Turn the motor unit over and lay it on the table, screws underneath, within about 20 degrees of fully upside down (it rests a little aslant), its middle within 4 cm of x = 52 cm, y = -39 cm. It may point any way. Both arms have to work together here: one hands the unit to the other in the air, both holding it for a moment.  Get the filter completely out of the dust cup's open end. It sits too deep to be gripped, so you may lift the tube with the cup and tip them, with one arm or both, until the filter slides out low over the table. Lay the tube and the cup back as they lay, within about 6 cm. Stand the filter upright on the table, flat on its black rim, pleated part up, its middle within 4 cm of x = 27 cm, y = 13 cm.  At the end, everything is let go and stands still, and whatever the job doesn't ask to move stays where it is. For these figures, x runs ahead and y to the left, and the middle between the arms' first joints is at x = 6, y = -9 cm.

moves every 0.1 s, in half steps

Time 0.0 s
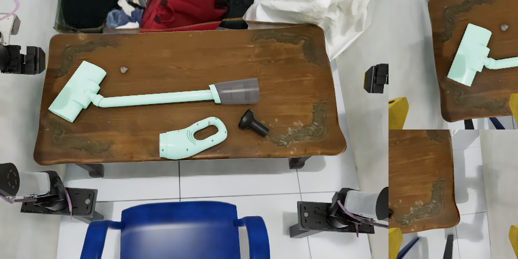C568 R616679354502587549600500496095 L391675367502588547600500495094

L524512495498508502500
L549522488496514502500
L571532481494522504500
L577528479496522504500
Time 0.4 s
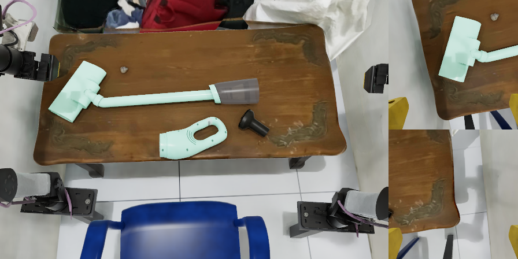C568 R616679354502587549600500496095 L400680365506590542599501484094

L575524479498518504500
L549514488500510504500
L548518490500508504500
L553520488500510504500
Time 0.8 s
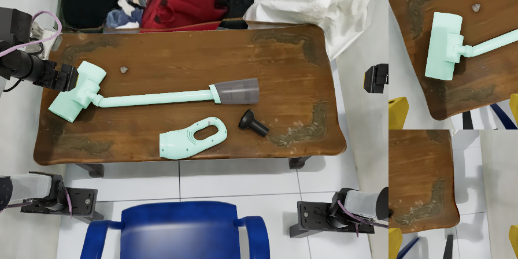C568 R616679354502587549600500496095 L411684363508592539596503473094

L569528483498516504500
L551518488500512502500
L550518490500510502500
L555522487500510502500
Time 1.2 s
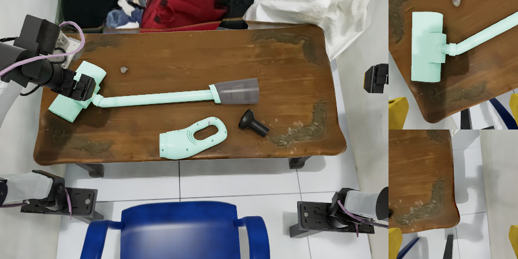C568 R616679354502587549600500496095 L420688360510593536593504464094

L571530483498516504500
L551522488498510502500
L550524494498510502500
L556528493496510504500
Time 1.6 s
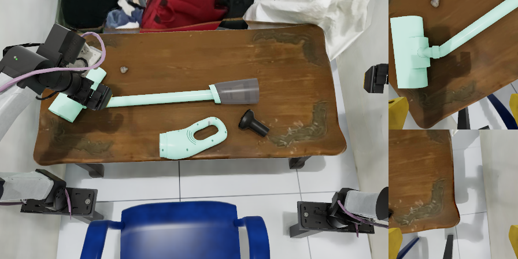C568 R616679354502587549600500496095 L431692357513594533588504453094

L573538487494516506500
L556530491494512504500
L554528492496510504500
L558528491496512504500
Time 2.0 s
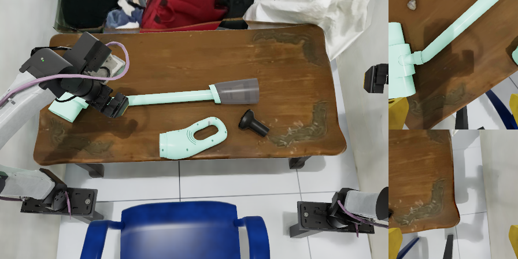C568 R616679354502587549600500496095 L441697355514595528582505444094

L573534485494518504500
L556530489494512502500
L556528491496512502500
L561526487496514502500
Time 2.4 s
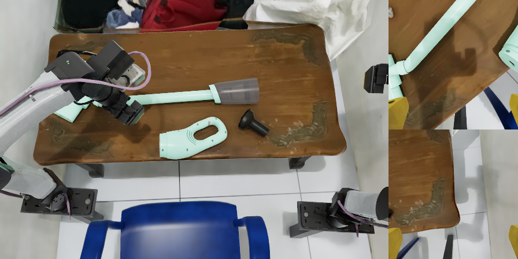C568 R616679354502587549600500496095 L450702353514596524577505437094

L577534481494520504500
L559526487496514502500
L562518493496512500500
L570514493498514498500
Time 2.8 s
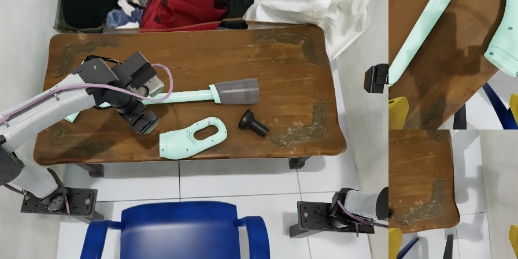C568 R616679354502587549600500496095 L459708350512597519570505428094

L585520486496520498500
L567518487496516498500
L563518487494516500500
L569516487494518500500
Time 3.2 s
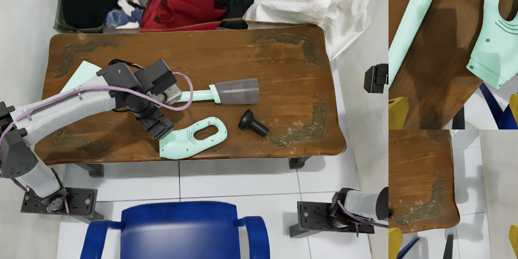C568 R616679354502587549600500496095 L471713348513598515562504422094

L585522482494524500500
L563522483494520500500
L559522483494520502500
L557516487494518500500
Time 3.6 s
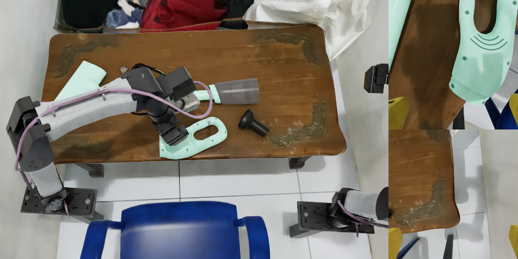C568 R616679354502587549600500496095 L482717346513599511554503416094

L563516485494518500500
L553520482494518502500
L541516484494516502500
L534510488494512502500
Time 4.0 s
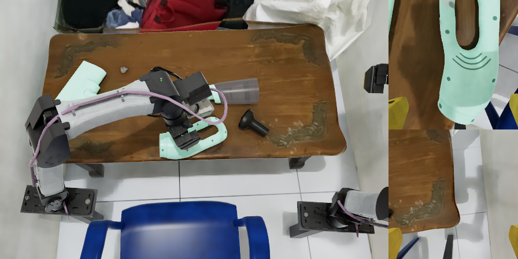C568 R616679354502587549600500496095 L490721344513599509547502412094

L530506489496510502500
L524506489496510502500
L517508485494510504500
L515508487494508504500
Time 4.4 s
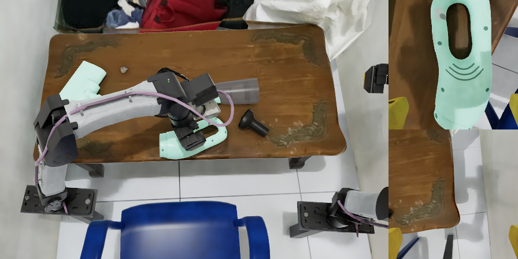C568 R616679354502587549600500496095 L494722344514599508544501410094

L515508487494508504500
L515508487494508504500
L509506488494506504500
L506504490494504504500
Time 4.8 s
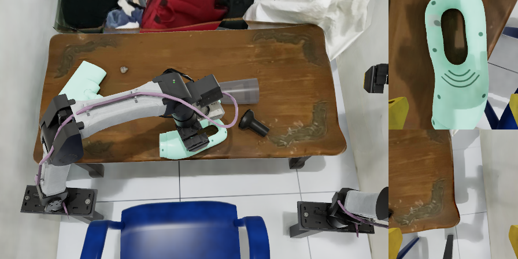C568 R616679354502587549600500496095 L496723343513599507542501409094

L500502490496504504500
L500502490496504504500
L500502492496504504500
L500502492
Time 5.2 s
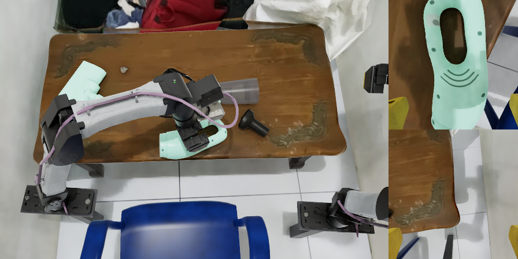C568 R616679354502587549600500496095 L496723343513599506541500409094

L500502492
L498502494
L498502496
hold
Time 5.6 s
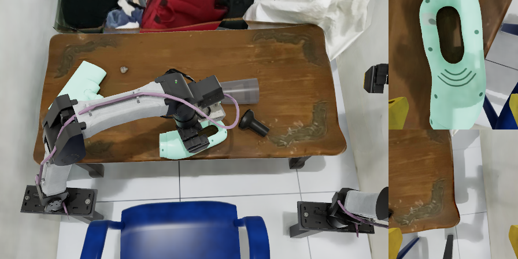C568 R616679354502587549600500496095 L496723342512599505540500408094

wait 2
L502520500
L500542500500498498500
L496572498
L496592496
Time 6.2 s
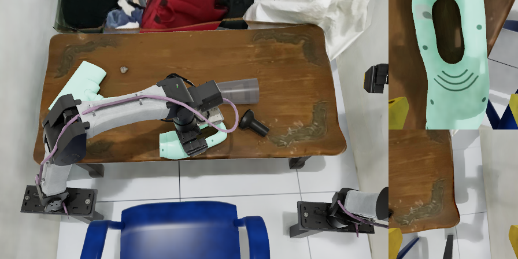C568 R616679354502587549600500496095 L495730341510599504540499408094

L504584500
L512576505504496494500
L514558505504496494500
L512544505504496494500
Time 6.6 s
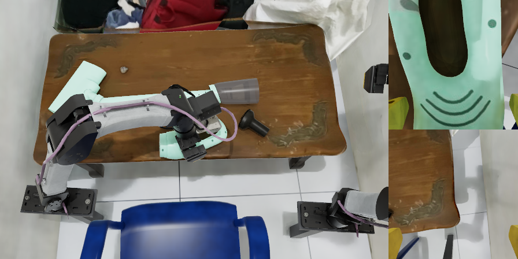C568 R616679354502587549600500496095 L495740341510599503540499408094

L508534504504496496500
L504532504
L500526502
L496522500
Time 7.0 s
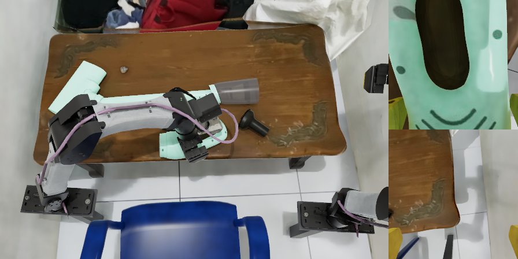C568 R616679354502587549600500496095 L496743342512599505540500408094

L494514498
L494512498
L494512498
L494512498
